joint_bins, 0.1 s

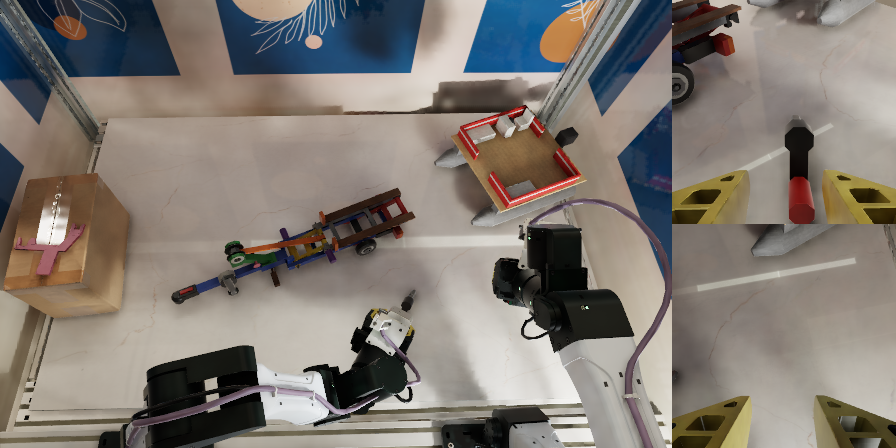R joints 2 56 54 -55 10 10, 250 -323 186, 54 -14 -83, -20 -98 4, 31. L joints -77 118 52 36 -43 -21, 215 -128 58, 81 -46 -36, -50 -87 0, 36. Camera -37 -10 905, 48 -1 -88, -2 -100 0

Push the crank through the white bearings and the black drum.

129 128 128 128 129 128 84 128 130 129 130 128 128 101
